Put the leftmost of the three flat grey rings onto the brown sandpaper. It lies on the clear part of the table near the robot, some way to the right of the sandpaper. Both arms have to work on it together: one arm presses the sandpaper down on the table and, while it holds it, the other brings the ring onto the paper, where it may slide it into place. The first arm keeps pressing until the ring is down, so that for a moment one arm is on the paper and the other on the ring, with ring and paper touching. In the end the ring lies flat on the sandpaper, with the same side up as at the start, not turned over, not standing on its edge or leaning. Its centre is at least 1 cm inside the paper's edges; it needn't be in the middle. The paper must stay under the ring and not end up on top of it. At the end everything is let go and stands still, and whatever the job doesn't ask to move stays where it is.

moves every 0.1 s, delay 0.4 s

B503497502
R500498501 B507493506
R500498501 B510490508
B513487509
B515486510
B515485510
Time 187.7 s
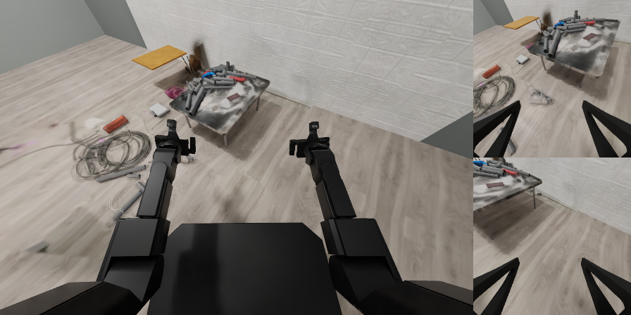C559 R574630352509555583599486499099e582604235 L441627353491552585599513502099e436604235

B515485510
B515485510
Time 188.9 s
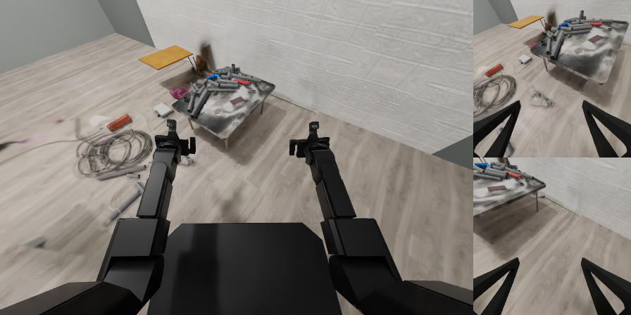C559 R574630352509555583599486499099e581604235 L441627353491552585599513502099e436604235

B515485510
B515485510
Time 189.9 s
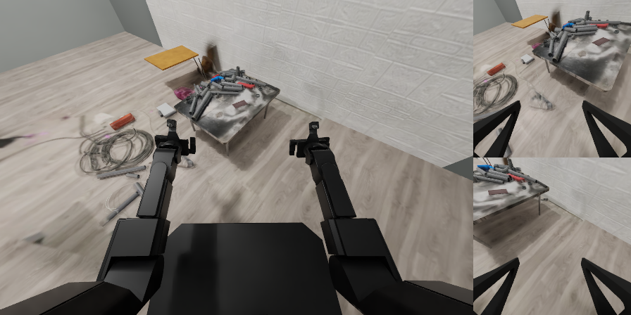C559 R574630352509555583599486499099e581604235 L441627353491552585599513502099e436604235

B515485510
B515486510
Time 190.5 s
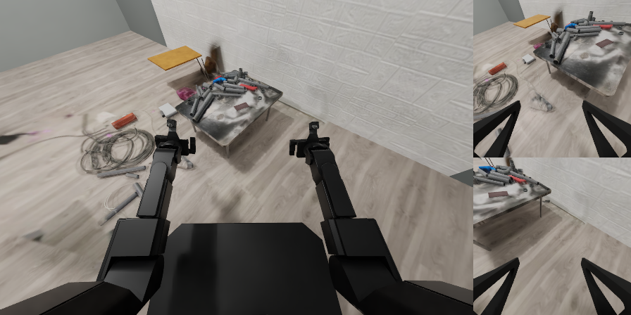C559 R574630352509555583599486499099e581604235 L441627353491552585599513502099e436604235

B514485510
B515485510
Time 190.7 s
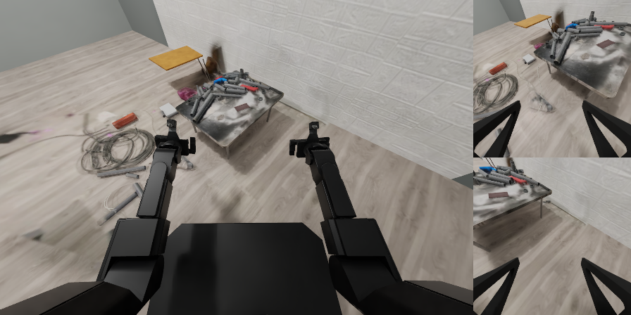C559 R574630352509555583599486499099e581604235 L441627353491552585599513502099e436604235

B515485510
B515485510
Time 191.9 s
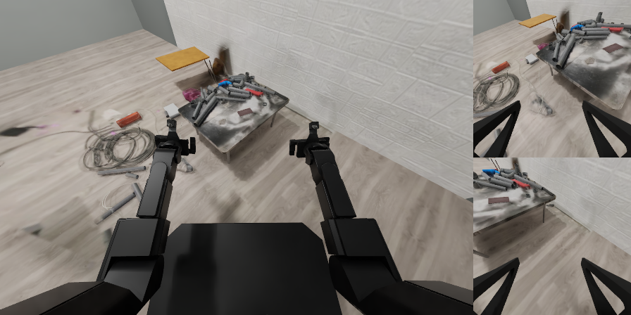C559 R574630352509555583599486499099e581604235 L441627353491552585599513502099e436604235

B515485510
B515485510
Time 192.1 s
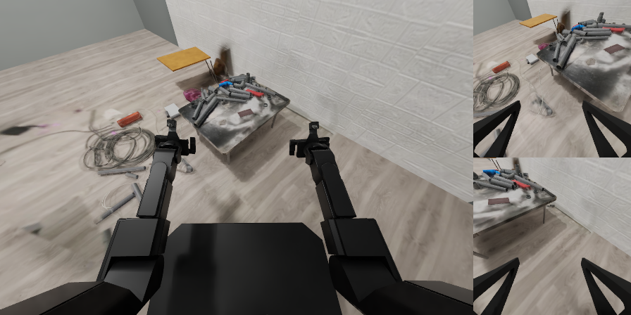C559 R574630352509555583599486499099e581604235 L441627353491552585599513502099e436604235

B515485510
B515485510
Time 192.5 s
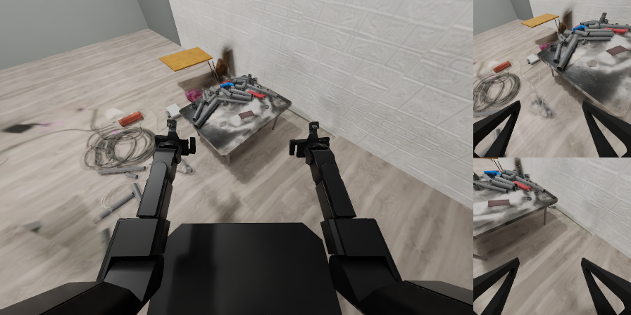C559 R574630352509555583599486499099e581604235 L441627353491552585599513502099e436604235

B514485510
B514485510
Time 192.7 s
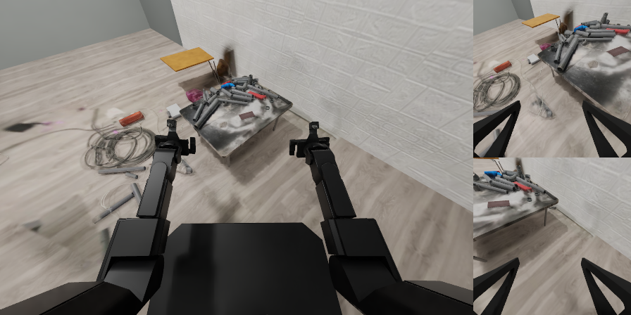C559 R574630352509555583599486499099e581604235 L441627353491552585599513502099e436604235

B514485510
B515485510
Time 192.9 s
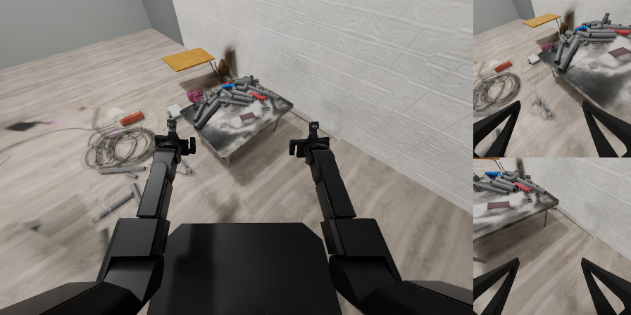C559 R574630352509555583599486499099e581604235 L441627353491552585599513502099e436604235

B515485510
B515485510
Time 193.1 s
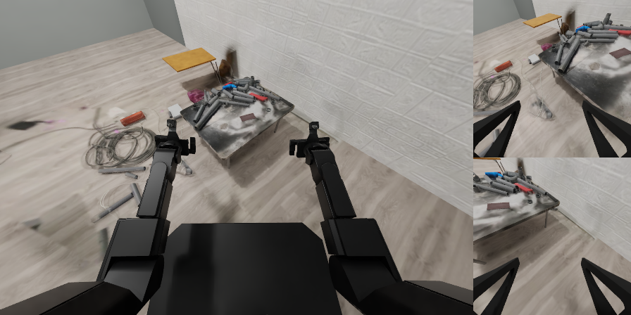C559 R574630352509555583599486499099e581604235 L441627353491552585599513502099e436604235

B515485510
B514485510
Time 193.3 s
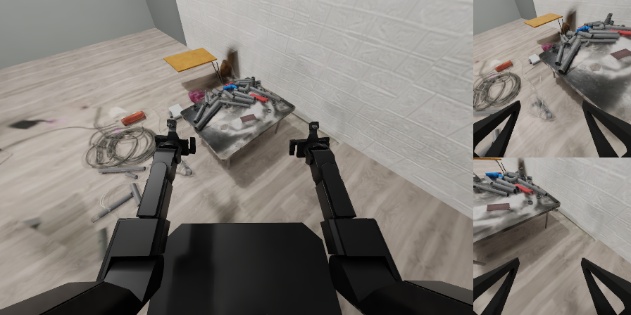C559 R574630352509555583599486499099e581604235 L441627353491552585599513502099e436604235

B514485510
B514485510
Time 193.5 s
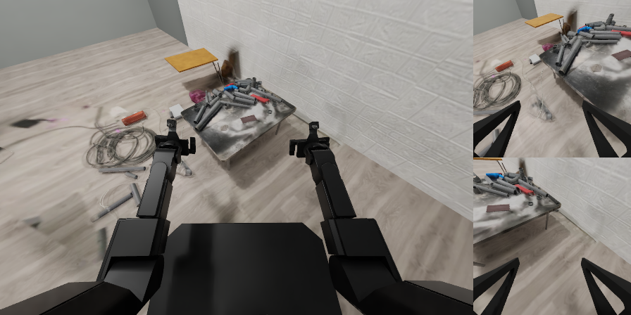C559 R574630352509555583599486499099e581604235 L441627353491552585599513502099e436604235

B515485510
B515485510
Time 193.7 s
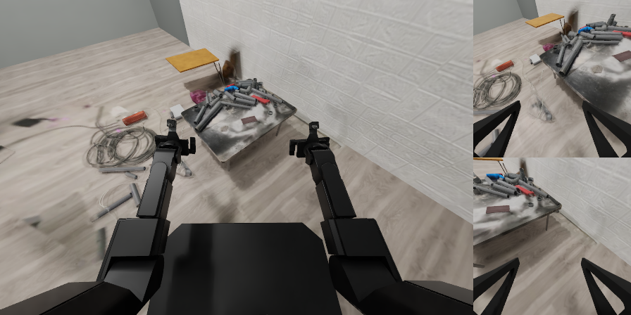C559 R574630352509555583599486499099e581604235 L441627353491552585599513502099e436604235

B515485510
B515485509
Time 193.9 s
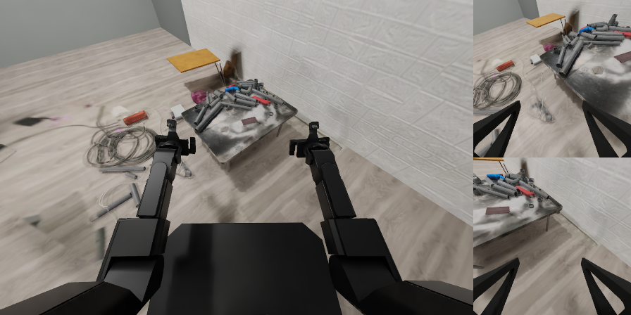C559 R574630352509555583599486499099e581604235 L441627353491552585599513502099e436604235

B514485509
B514485510
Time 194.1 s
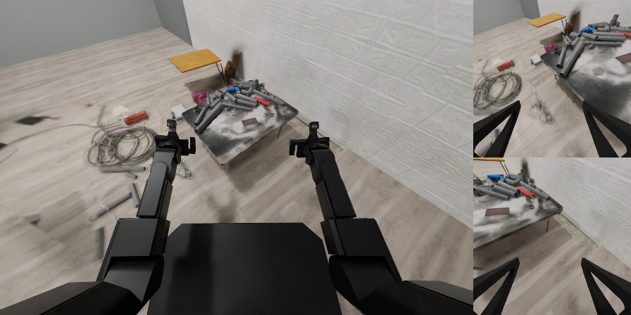C559 R574630352509555583599486499099e581604235 L441627353491552585599513502099e436604235

B514485510
B514485510
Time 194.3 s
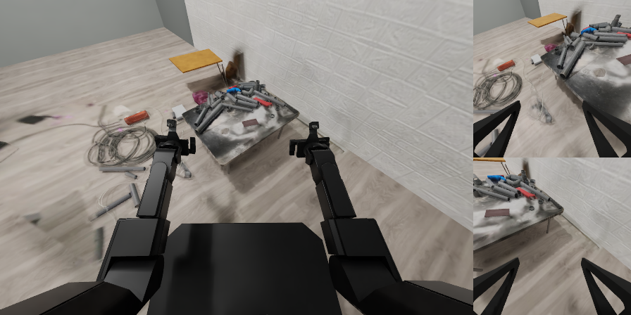C559 R574630352509555583599486499099e581604235 L441627353491552585599513502099e436604235

B515485510
B515485510
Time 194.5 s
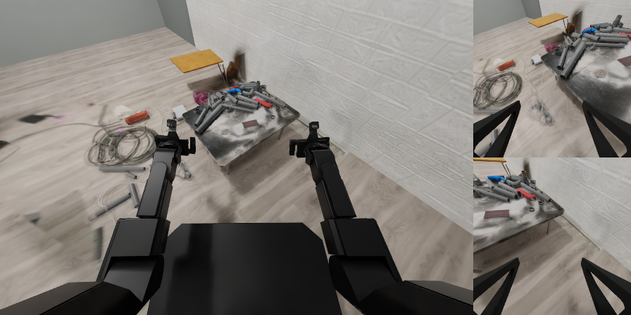C559 R574630352509555583599486499099e581604235 L441627353491552585599513502099e436604235

B515485510
B515485510
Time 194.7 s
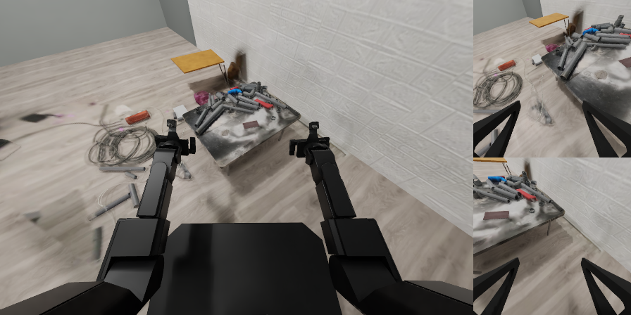C559 R574630352509555583599486499099e581604235 L441627353491552585599513502099e436604235

B514485510
B514485510
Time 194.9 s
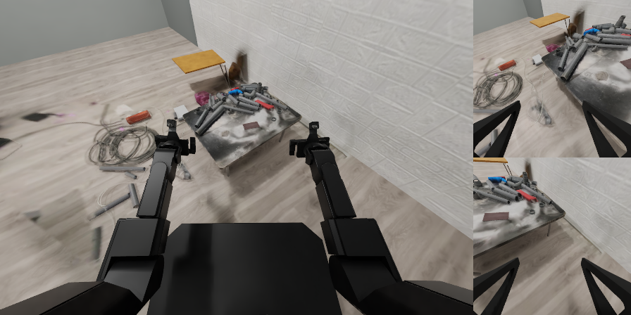C559 R574630352509555583599486499099e581604235 L441627353491552585599513502099e436604235

B514485510
B514485510
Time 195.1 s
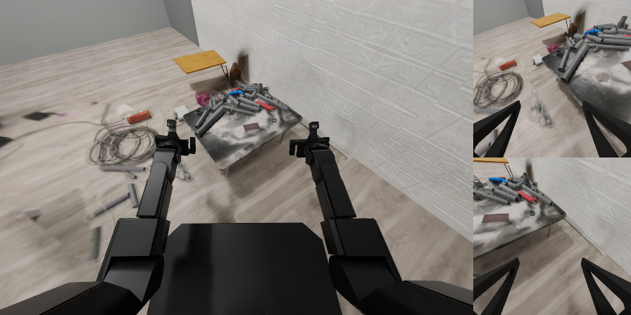C559 R574630352509555583599486499099e581604235 L441627353491552585599513502099e436604235

B514485510
B515485510
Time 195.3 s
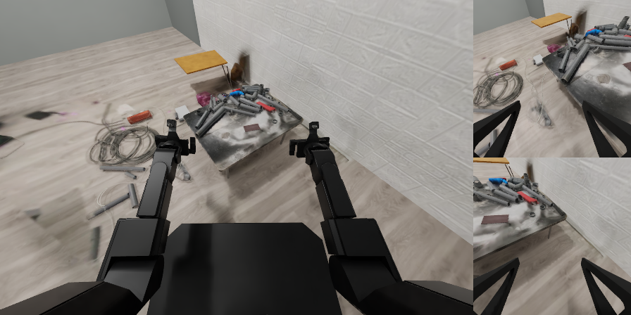C559 R574630352509555583599486499099e581604235 L441627353491552585599513502099e436604235

B515485510
B515485510
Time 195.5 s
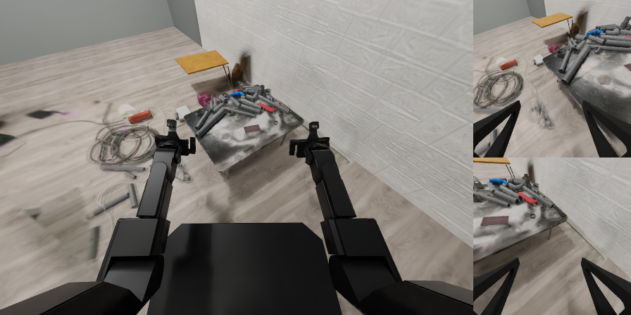C559 R574630352509555583599486499099e581604235 L441627353491552585599513502099e436604235

B514485510
B514485510
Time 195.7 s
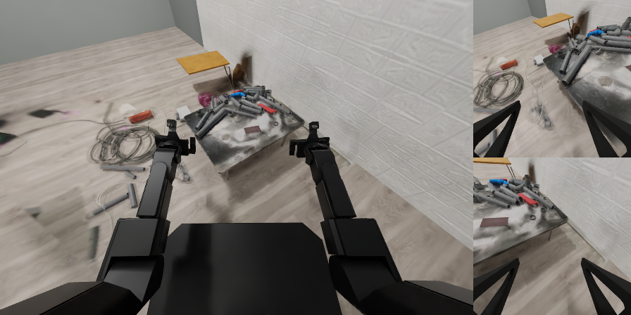C559 R574630352509555583599486499099e581604235 L441627353491552585599513502099e436604235

B514485510
B514485510
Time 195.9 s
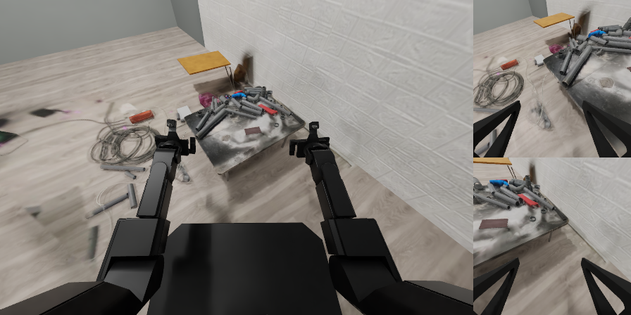C559 R574630352509555583599486499099e581604235 L441627353491552585599513502099e436604235

B514485510
B514485510
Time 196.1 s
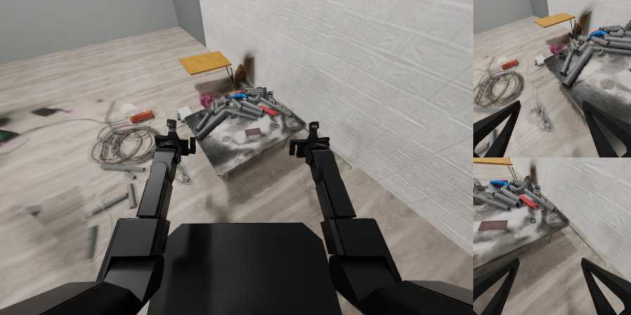C559 R574630352509555583599486499099e581604235 L441627353491552585599513502099e436604235

B514485510
B515485510
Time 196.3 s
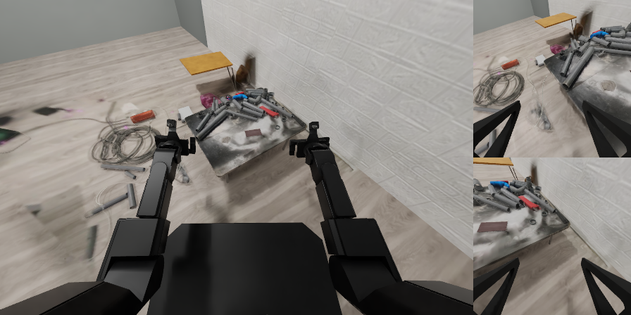C559 R574630352509555583599486499099e581604235 L441627353491552585599513502099e436604235

B515485510
B515485510
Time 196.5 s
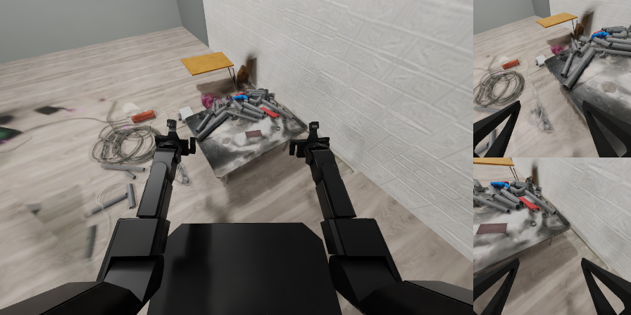C559 R574630352509555583599486499099e581604235 L441627353491552585599513502099e436604235

B514484510
B514484510
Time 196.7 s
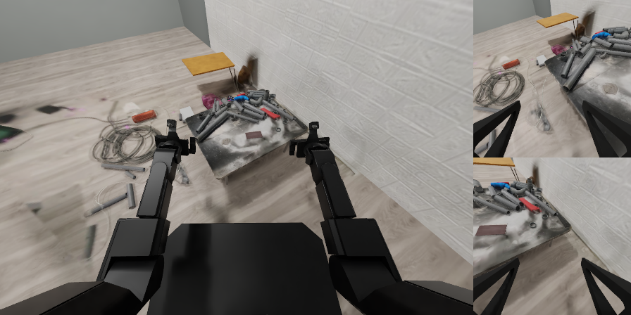C559 R574630352509555583599486499099e581604235 L441627353491552585599513502099e436604235

B514485510
B514485510
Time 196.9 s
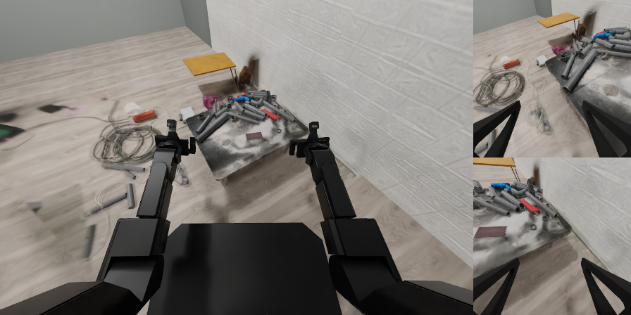C559 R574630352509555583599486499099e581604235 L441627353491552585599513502099e436604235

B514485510
B514485510
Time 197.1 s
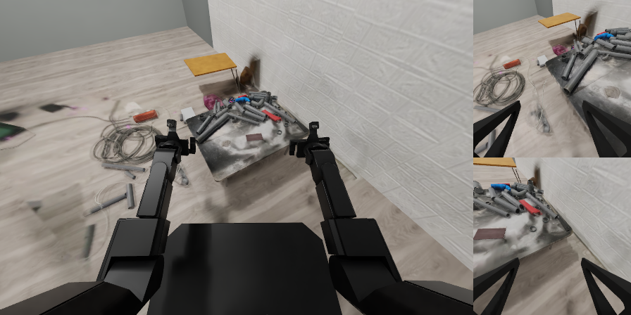C559 R574630352509555583599486499099e581604235 L441627353491552585599513502099e436604235

B514485510
B515485510
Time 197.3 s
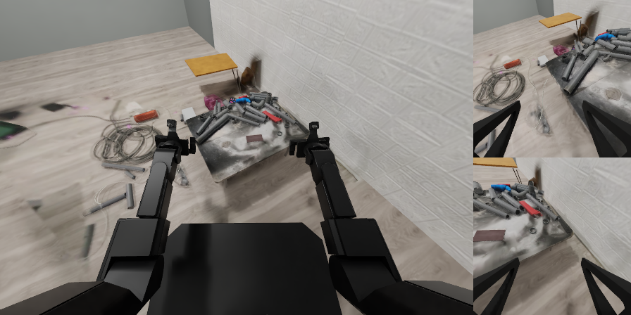C559 R574630352509555583599486499099e581604235 L441627353491552585599513502099e436604235

B515485510
B515485510
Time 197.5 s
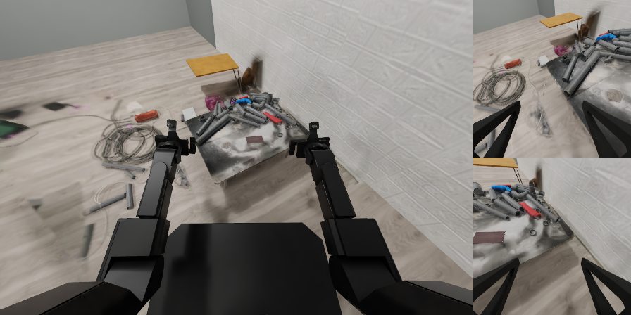C559 R574630352509555583599486499099e581604235 L441627353491552585599513502099e436604235

B514485510
B514485510
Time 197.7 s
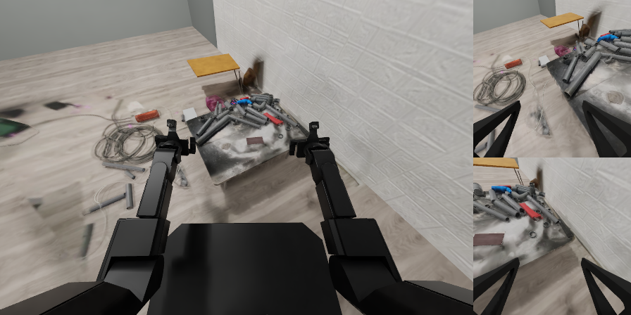C559 R574630352509555583599486499099e581604235 L441627353491552585599513502099e436604235

B514485510
B514484510
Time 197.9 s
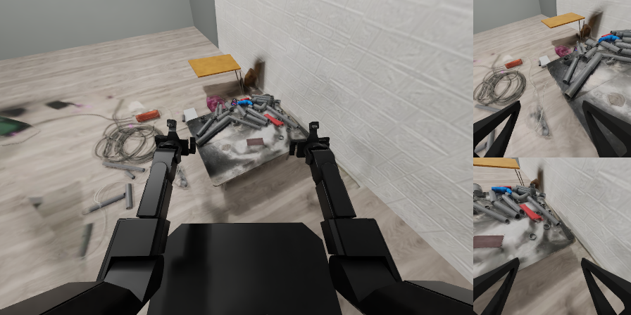C559 R574630352509555583599486499099e581604235 L441627353491552585599513502099e436604235

B514484510
B514484510
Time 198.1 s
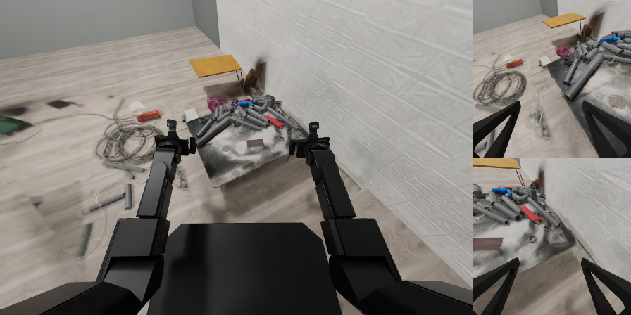C559 R574630352509555583599486499099e581604235 L441627353491552585599513502099e436604235

B514485510
B514485510
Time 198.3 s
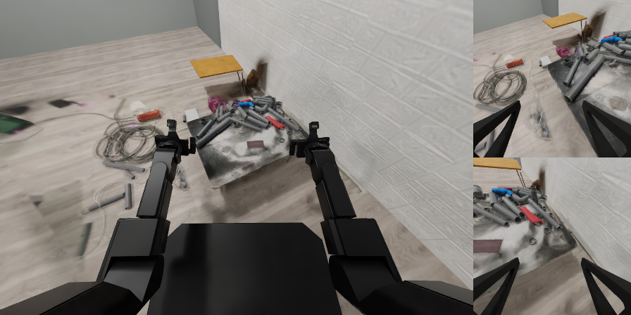C559 R574630352509555583599486499099e581604235 L441627353491552585599513502099e436604235

B514485510
B514485510
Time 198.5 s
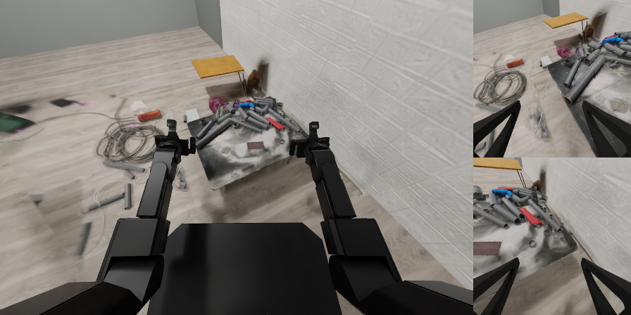C559 R574630352509555583599486499099e581604235 L441627353491552585599513502099e436604235

B514485510
B514485510
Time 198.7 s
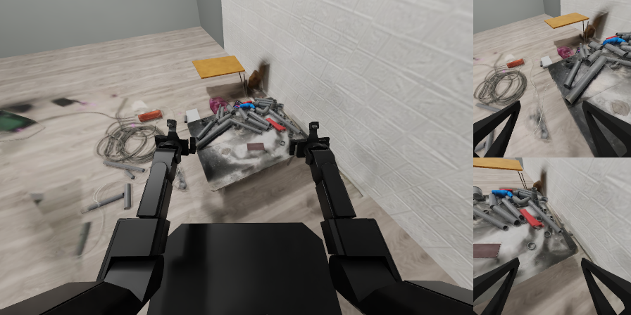C559 R574630352509555583599486499099e581604235 L441627353491552585599513502099e436604235

B514485510
B514485510
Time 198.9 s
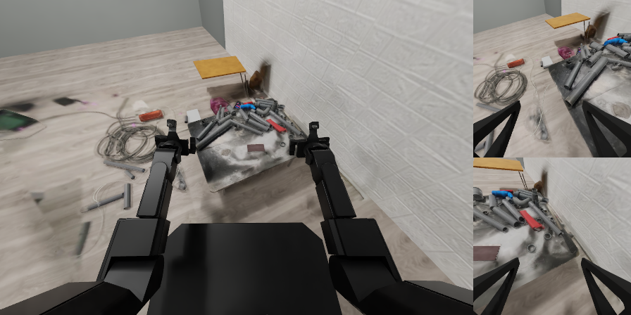C559 R574630352509555583599486499099e581604235 L441627353491552585599513502099e436604235

B514485510
B514485510
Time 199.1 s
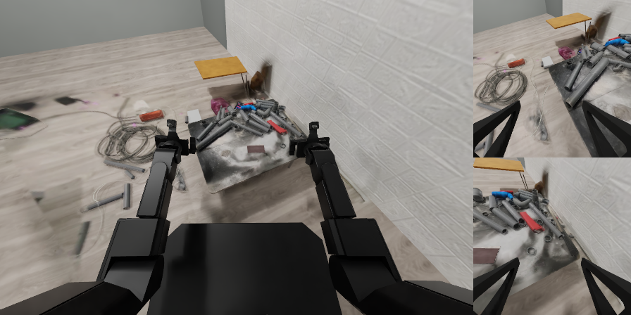C559 R574630352509555583599486499099e581604235 L441627353491552585599513502099e436604235

B514485510
B514485510
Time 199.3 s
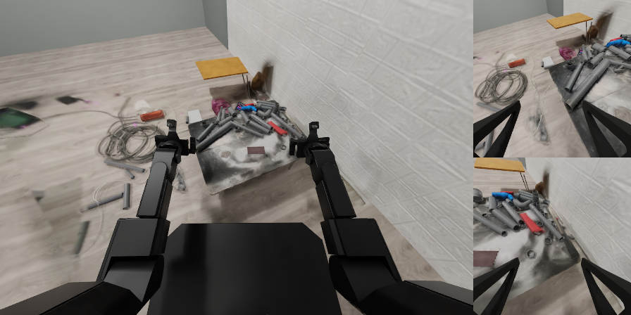C559 R574630352509555583599486499099e581604235 L441627353491552585599513502099e436604235

B514485510
B514484510
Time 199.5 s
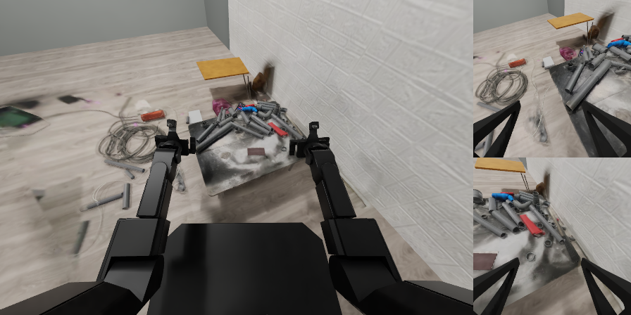C559 R574630352509555583599486499099e581604235 L441627353491552585599513502099e436604235

B514484510
B514484509
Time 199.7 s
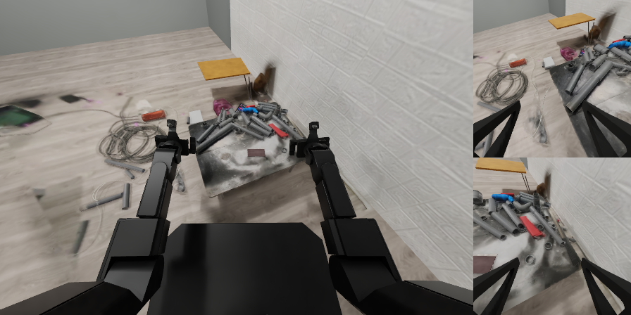C559 R574630352509555583599486499099e581604235 L441627353491552585599513502099e436604235

B514485509
B511488507
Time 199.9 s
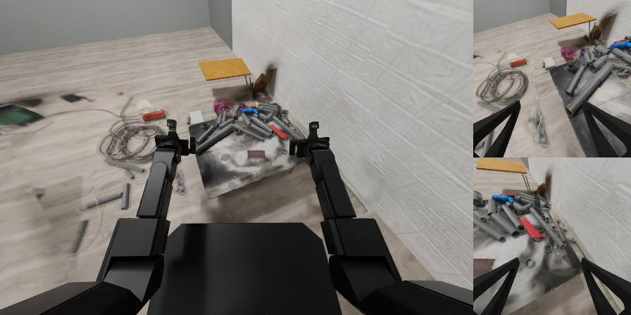C559 R574630352509555583599486499099e581604235 L441627353491552585599513502099e436604235

B507492504
B504495502
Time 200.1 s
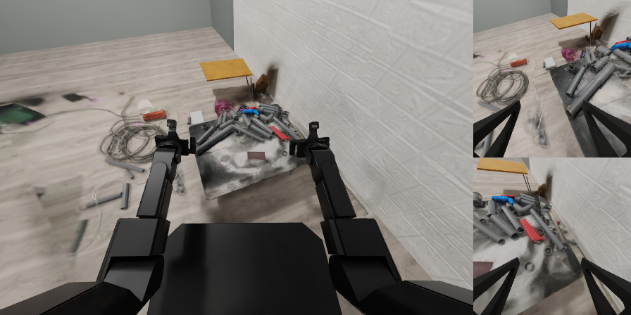C559 R574630352509555583599486499099e581604235 L441627353491552585599513502099e436604235

hold
hold
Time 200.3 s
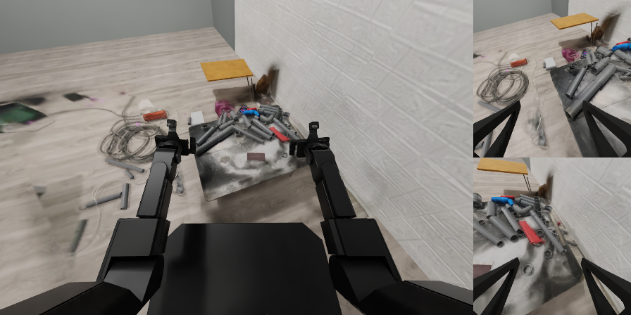C559 R574630352509555583599486499099e581604235 L441627353491552585599513502099e435604235

hold
hold
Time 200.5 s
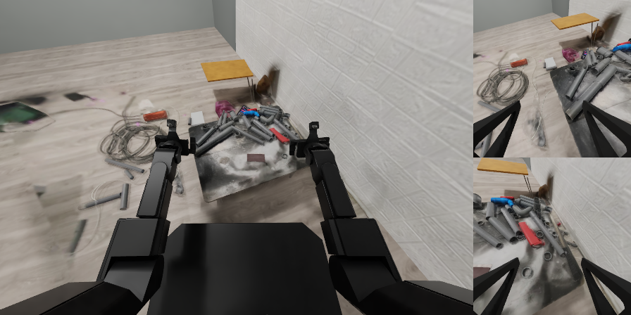C559 R574630352509555583599486499099e581604235 L441627353491552585599513502099e436604235

R497501499498498500493 L508501499499502500485
R495501499497497500493 L516502497499505500485
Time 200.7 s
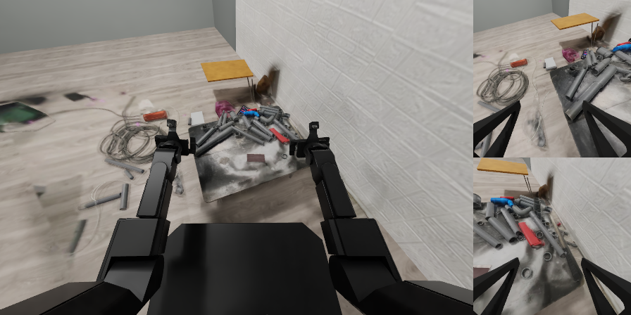C559 R574630352509555583599486499099e581604235 L441627353491552585599513502099e436604235

R492501498495494500488 L528501496499509499477
R490501497493492499492 L537502494498511499485
R494496500496493498500 L532501494498509499493
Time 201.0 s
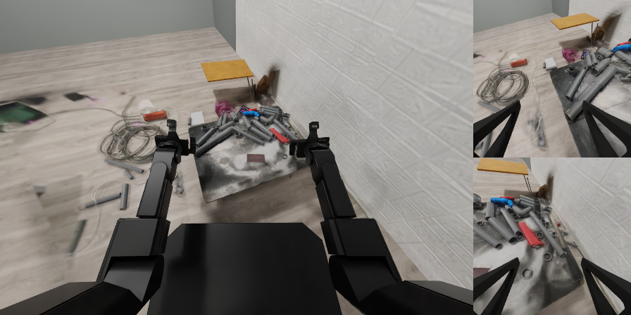C559 R574630352509556583599486499098e581604235 L441627353491552585599513502095e436604235

R494493503497493499493 L534501493498509499485
R491494503495492499492 L539502493498511498485
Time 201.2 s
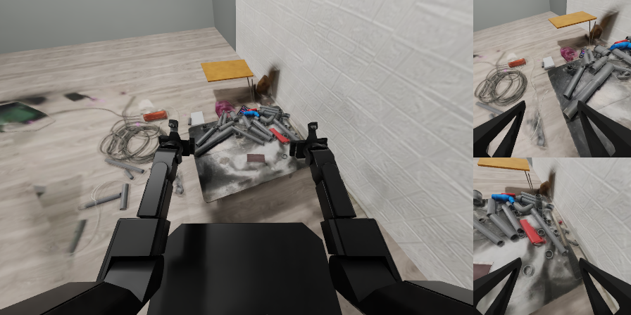C559 R573631351506559581599487502090e582604235 L444627353495553585599513498079e436604235

R492494503495492498500 L543503492498512497493
R493496503495492498492 L542503492497512498485
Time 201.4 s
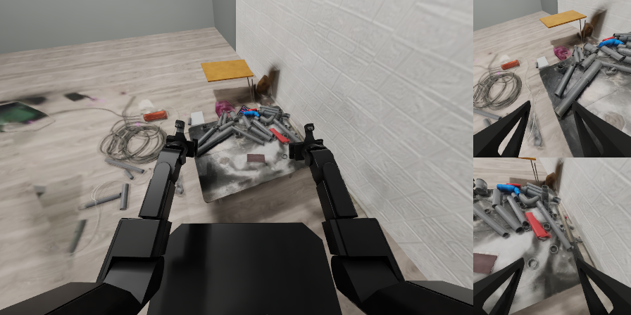C559 R571633349502564577599487508084e583604235 L450628352500554584599513491067e436604235

R493499503494492499492 L541503493497512498485
R494501503494492499500 L541501495498511498493
